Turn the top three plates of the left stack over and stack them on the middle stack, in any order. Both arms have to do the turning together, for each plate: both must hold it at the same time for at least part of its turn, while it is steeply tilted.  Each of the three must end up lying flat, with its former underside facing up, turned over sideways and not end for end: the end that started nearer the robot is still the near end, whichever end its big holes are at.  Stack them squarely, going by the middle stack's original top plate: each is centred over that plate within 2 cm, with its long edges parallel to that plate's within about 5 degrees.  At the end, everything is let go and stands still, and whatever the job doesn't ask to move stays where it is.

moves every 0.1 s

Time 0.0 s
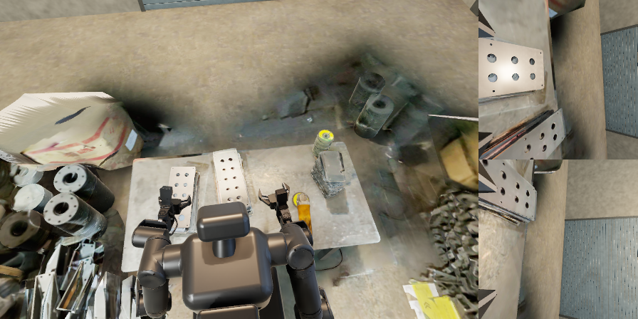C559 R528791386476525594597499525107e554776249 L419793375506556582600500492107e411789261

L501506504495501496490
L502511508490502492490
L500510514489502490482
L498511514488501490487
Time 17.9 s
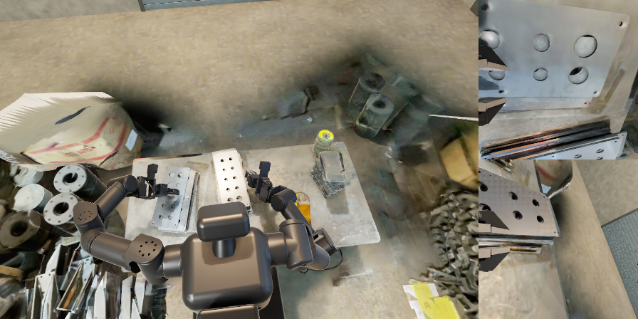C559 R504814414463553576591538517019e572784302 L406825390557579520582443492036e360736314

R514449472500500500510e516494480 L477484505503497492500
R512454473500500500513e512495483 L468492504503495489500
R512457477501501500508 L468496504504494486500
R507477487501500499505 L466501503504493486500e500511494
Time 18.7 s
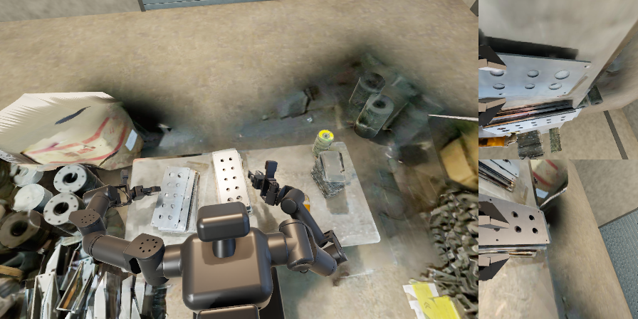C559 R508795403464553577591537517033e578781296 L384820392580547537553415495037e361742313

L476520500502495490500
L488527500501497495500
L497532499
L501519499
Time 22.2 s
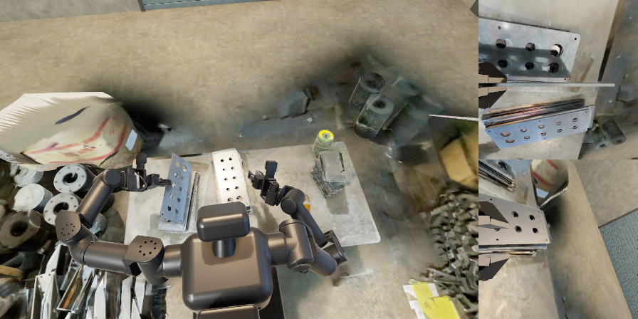C559 R508795403464553577591537517033e577782296 L407798392554579529583444499004e355730306

R490497495502500495500 L561479518502494509496
R480493491504500489500 L563479517502495508496
R468488487505499487500 L562480517502495508496
R465486487506499486500 L561480517502495509496
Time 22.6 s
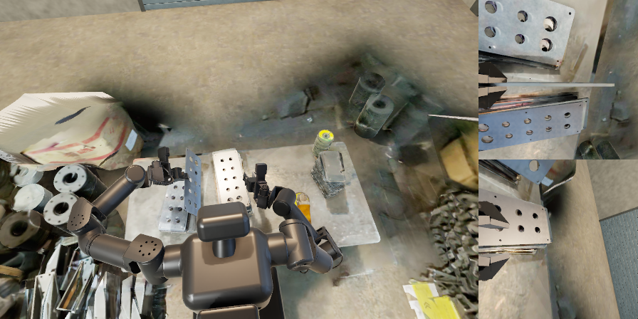C559 R502794400475555580597520517033e573784300 L429794398536587533591459508004e360734316

R463486486506498486500 L561480517502495509496e526517540
R464486487506498486500 L561480517502495509496e534519544
R464486487507498486500 L562480517502494508496
R464486487507498486500 L561480517501494508496
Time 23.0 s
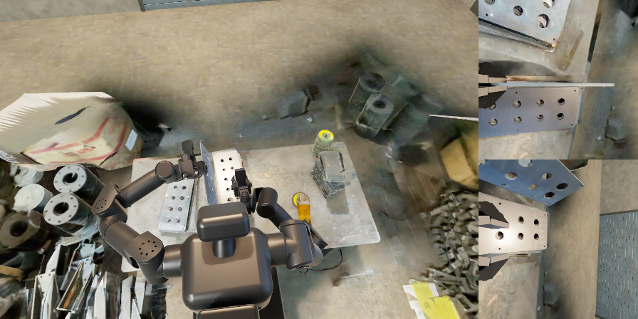C559 R489789394487552584598495518033e560788308 L452791403518592535595475517004e373740332

R464487486506498486500 L546491514502496506496
R465487487506498486500e451508510 L529502511502498504496
R460490489503498492500e449507503 L510508507501498502496
R455493490 L504507504
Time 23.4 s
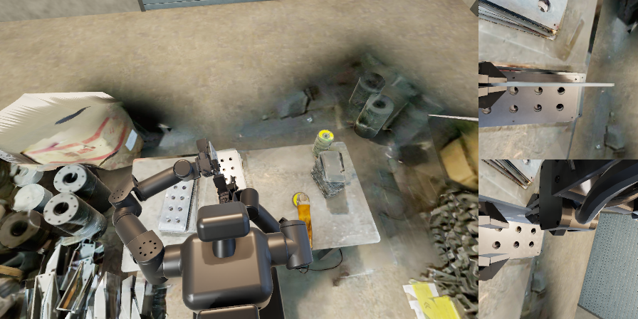C559 R475785390494549587596479519033e543790312 L462794405511593536596481520004e384743340

R459498492 L502503504e498493502
R464503492 L501501504e498490503
R479503495 L500495505
R492500498e492501496 L500494504
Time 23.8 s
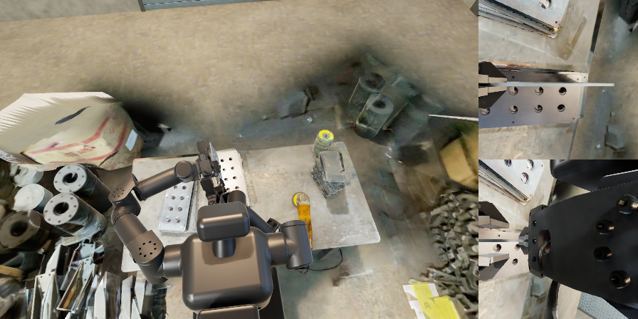C559 R464786387493549587596479520033e534790312 L462796405512593536596480520004e383741341

R499498501e495501496 L500494504
R498499499 L500494504
L500494504
L500494504
L500494504
L500494504
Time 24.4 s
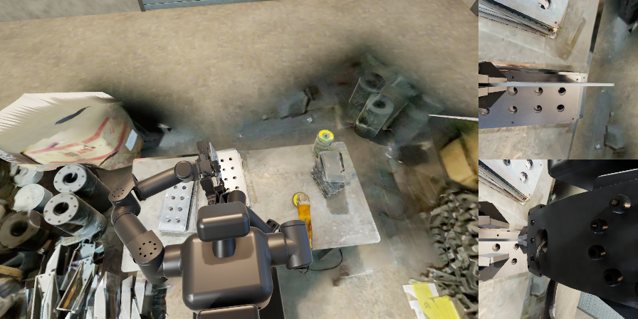C559 R464786387493549587596479519033e533791311 L462796406512593536596480520004e383741341

L501495503
L501496502
L501497501
L501497501
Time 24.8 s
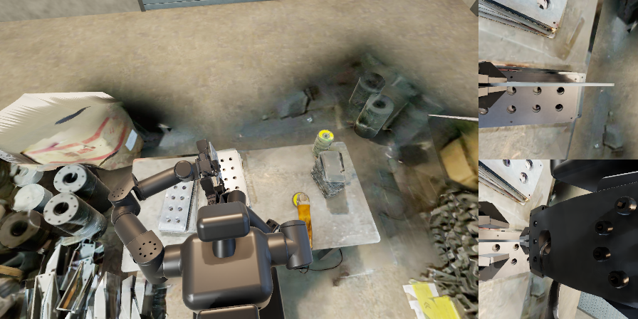C559 R464785387493549587596479520033e533791311 L462795406512592537596480520004e383741341

L501498501
L501498501
R502511500 L501501500
R504522499 L501504500
R506525498500500499491 L501504500
R504519498500500499491 L500503499
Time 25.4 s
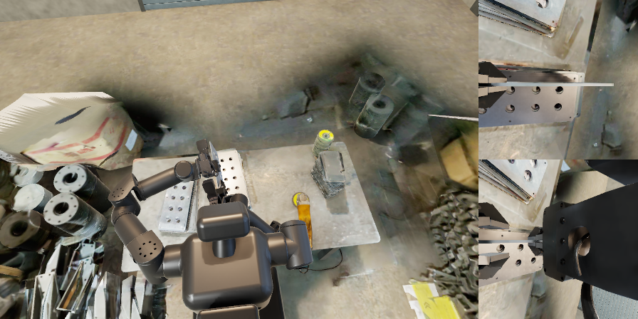C559 R465792387493548587596480519029e538791310 L462795407512592537596479520004e383741341

R502510499500500499469e503501494 L500502499
R501505500500500500474e499501495 L501502499e500495502
R500502499499500500486 L501502499e500495502
L500502498
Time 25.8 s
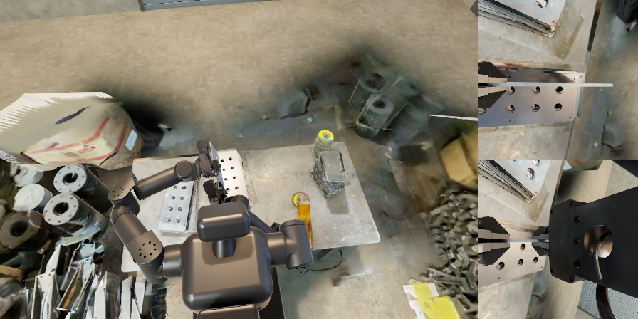C559 R465794387493549587596479519005e539791309 L462796407512592537596479520005e383740341

L500502498
hold
R503500500499500503496 L504501499499500503496
R506499501499500506496 L507500500499500506496
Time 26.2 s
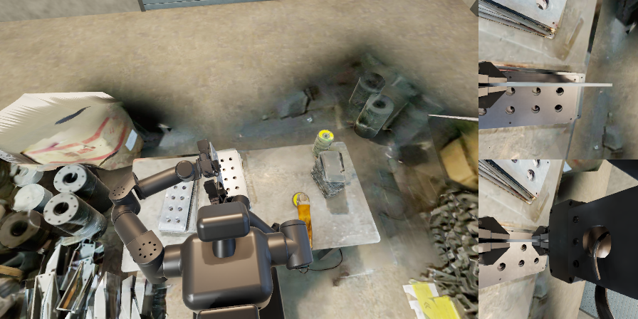C559 R466794387492549587596482520005e540791308 L463796407509592537596482520005e385739343

R512499503498500510496 L513499502498501510496
R515499503497500513496 L516499502497500513496
R518499503497500514496 L518500502497501514496e535480524
R518500503497500514496 L518500502497501514496e537476523
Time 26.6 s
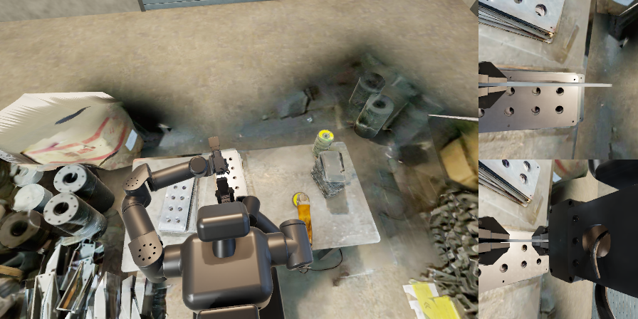C559 R472793389482550585598501520005e549791304 L468795408493594534598500520005e397735350

R516501503497500513496 L516501502497501514496
R515501503498501512496e526495492 L515502502497500512496
R510501502499500508496e520496497 L510501501498500507534
R505501501499500503496 L506501500499501502534e511480506
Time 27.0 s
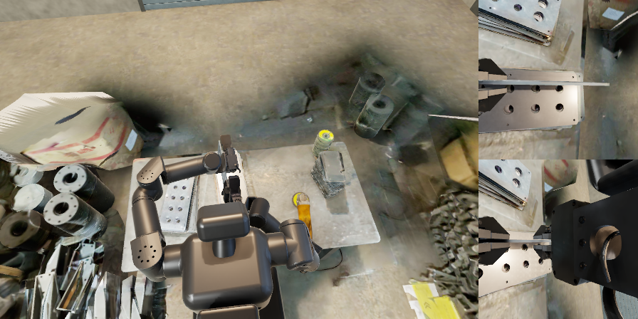C559 R477794390476549584597515519005e558790300 L474794409482593532597512520020e407730355

R504501500499500503496 L502499499499500498526e500477503
R505501501499500504496 L498494499501500498508
R509502502498500508496 L499484498501500493500
R512503502498500511496 L501475497501500488500
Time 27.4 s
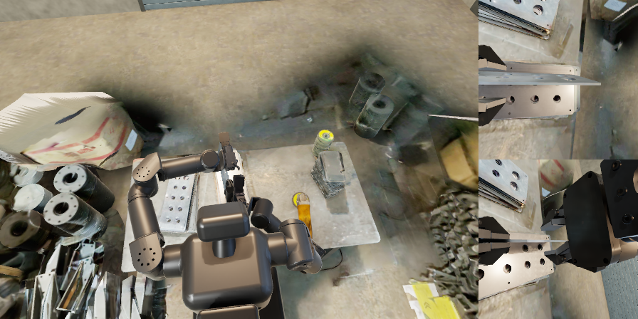C559 R479794390471548583595524519005e561789297 L476787410491594534598502520037e403724354

R516505505497500514496 L479483494501500489500e462485487
R518506507496500516496 L459498489500500492500e450489478
R520508507496500516496 L445508486500500494500
R521509505497501516496 L446510484500501493500
